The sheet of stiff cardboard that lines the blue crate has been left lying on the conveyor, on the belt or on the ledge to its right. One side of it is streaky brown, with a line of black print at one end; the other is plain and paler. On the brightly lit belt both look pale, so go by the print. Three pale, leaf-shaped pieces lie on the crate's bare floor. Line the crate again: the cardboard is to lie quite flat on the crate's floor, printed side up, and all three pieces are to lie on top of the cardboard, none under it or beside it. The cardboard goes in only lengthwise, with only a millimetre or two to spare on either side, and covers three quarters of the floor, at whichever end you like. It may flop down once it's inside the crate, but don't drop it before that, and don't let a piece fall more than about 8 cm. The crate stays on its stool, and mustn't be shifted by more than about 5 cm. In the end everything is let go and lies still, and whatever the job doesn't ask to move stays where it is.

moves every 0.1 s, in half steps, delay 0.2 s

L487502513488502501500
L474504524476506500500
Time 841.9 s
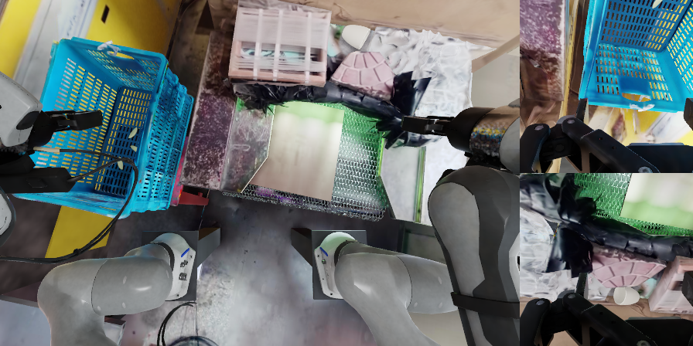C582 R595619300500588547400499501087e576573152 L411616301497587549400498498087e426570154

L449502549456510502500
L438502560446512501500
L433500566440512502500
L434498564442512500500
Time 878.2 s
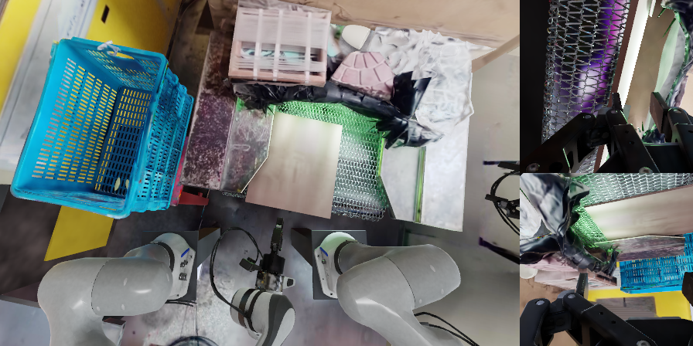C582 R647638271430560539452500413087e621598149 L527708242519517597491402519032e444611134

L516520502523500510500
L506506497508500505500
hold
hold
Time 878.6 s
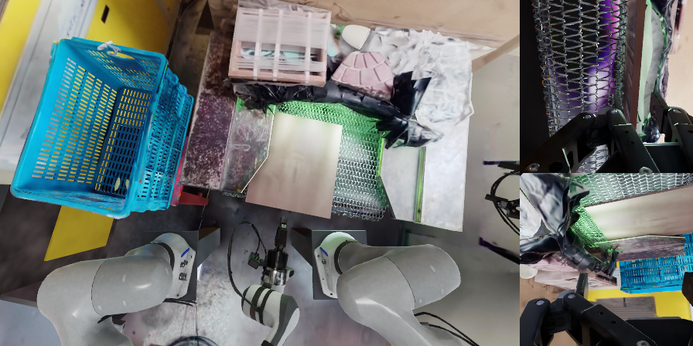C582 R647638271430560539451500413087e621598149 L530713243519501598501400500032e449625133

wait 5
L506496521502498500500
L514494540504498500500
L517496554
L515502552
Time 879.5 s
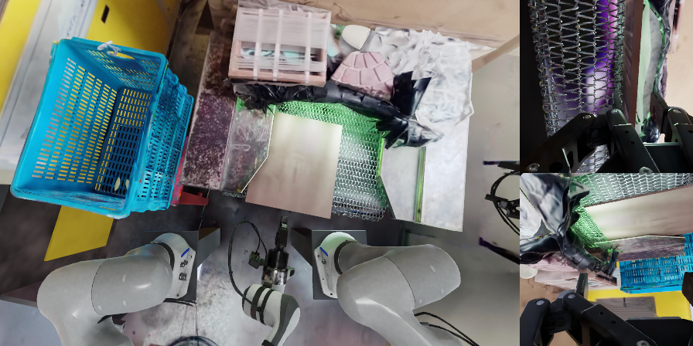C582 R647638271430560539451500413087e621598149 L530711247517500598501400500032e451626134

L509500533
L508500523
L505500509500502498468
L504500504500502498468
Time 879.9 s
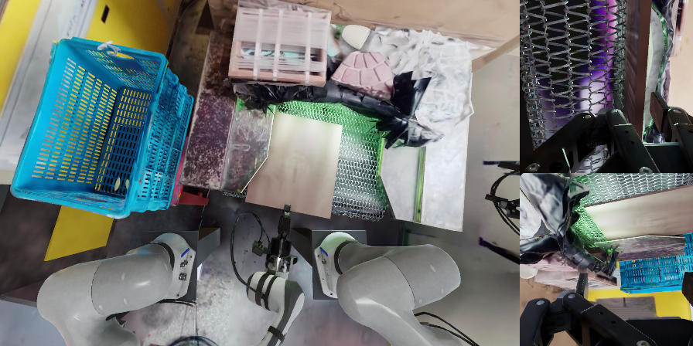C582 R647638271430560539451500413087e621598149 L532712255517500598501400500032e455630135

L502500500500502500471
L502498500502502500481e506494503
L500500500500502500491e506494503
L500500500500500500491
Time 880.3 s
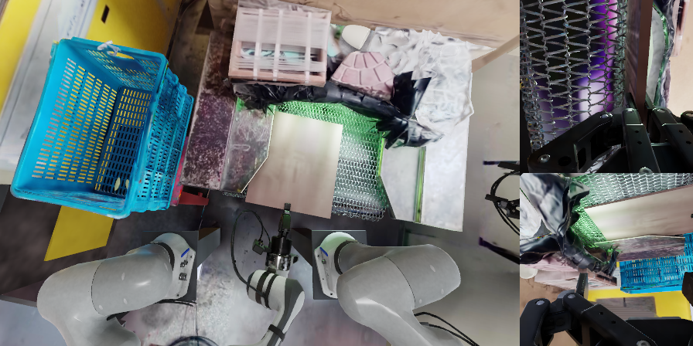C582 R647638271430560539451500413087e621598149 L533712255518500598501400500009e455630135

L500500500500500500491
hold
hold
hold
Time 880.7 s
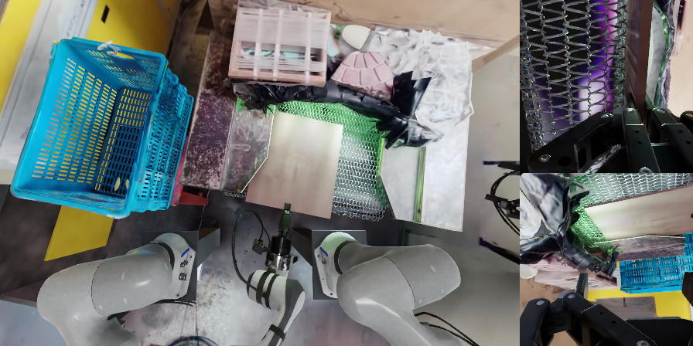C582 R647638271430560539451500413087e621598149 L533711256519500598501400499009e456631135

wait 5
L504500498504500498491
L510498497510502497491
L522498496508504499491
L529500495502506500491e514502505
L539500494498506502491e521490508
L545500494498506500491
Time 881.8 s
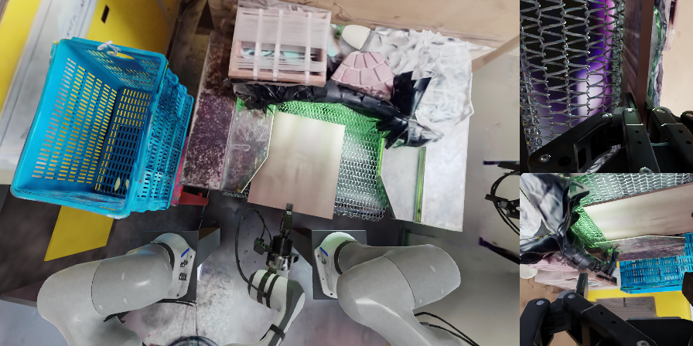C582 R647638271430560539451500413087e621598149 L537711254522495597500400495009e457633136

L538500498500504500491
L535500495500506500491
L525500494
L516500498500504500491e517486508
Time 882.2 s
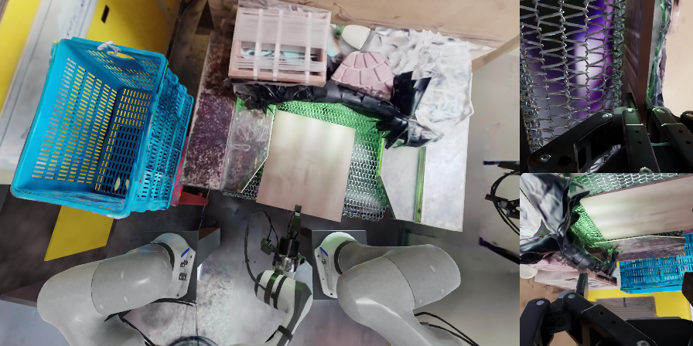C582 R647638271430560539451500413087e621598149 L544711253525495597499400495009e459633137

L508500501e518484506
hold
hold
hold
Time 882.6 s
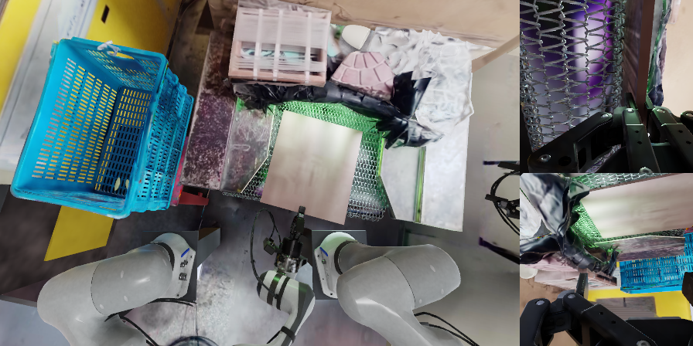C582 R647638271430560539451500413087e621598149 L547711253527495596499400495009e461632138

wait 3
L498478502494500501491
L498456502488500503491
L487414493478494504491
L477392486474488504491
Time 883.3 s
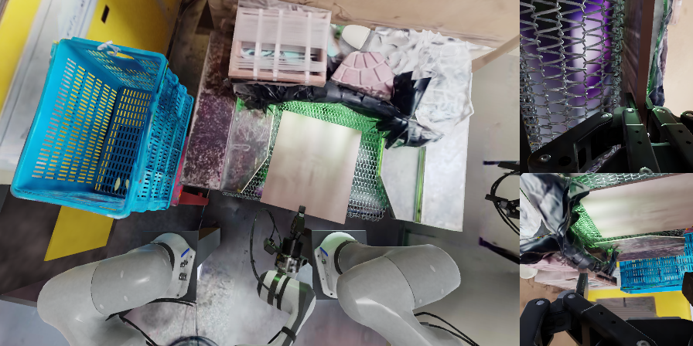C582 R647638271430560539451500413087e621598149 L546708253527499596500400499009e460624138

L458382472470478501491
L445384463468472499491
L436384472468476503491
L435378490467484505491e400338583
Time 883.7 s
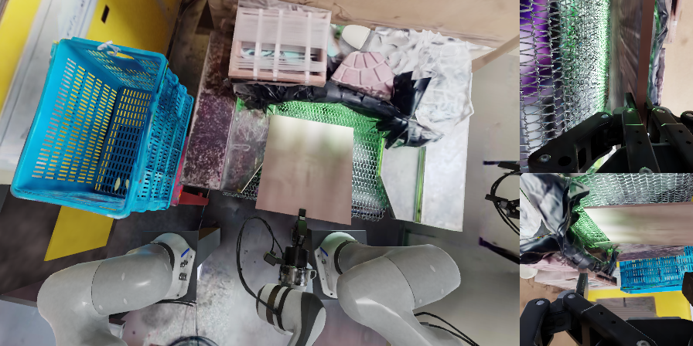C582 R647638271430560539451500413087e621598149 L539686248513520597498402520009e452594144

L434382522467502509491e374362595
L438384534467516511491
L437384546465522513491e327428586
L428376557458522516491e310456580
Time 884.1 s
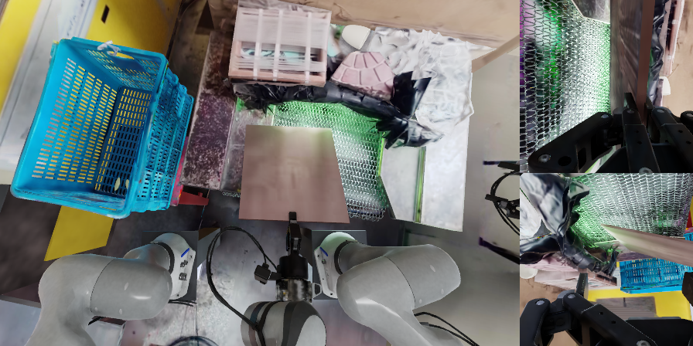C582 R647638271430560539451500413087e621598149 L528663249509541591502409541009e433567159

L418368562452526518491e293480583
L407360567446530517491e282502590
L395360570441524512491e290520591
L388360574437518510491e313528591
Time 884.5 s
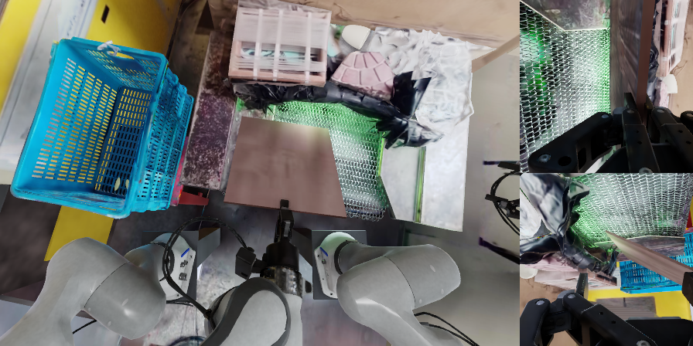C582 R647638271430560539451500413087e621598149 L519644258512555583512417554009e410561169

L380364577434500502491e354528576
L378372577432484492491e402522559
L380384575439472488491e452510538
L399402569453470489491
